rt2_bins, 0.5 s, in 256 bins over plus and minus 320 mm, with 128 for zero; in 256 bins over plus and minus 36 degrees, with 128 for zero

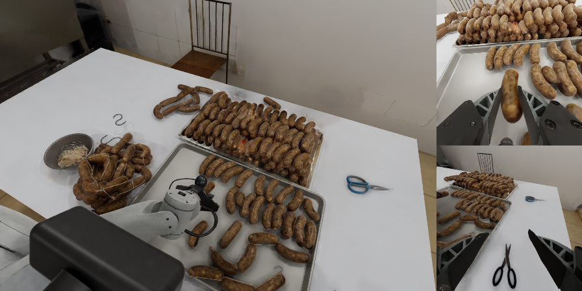R 262 -405 184, 77 30 -57, 38 -92 2, 82. L 390 105 87, 66 7 -75, 0 -100 -10, 31. Camera 76 -101 787, 58 28 -77, 44 -90 0

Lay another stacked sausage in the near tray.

0 128 128 128 128 128 128 0 90 132 115 111 133 113 173
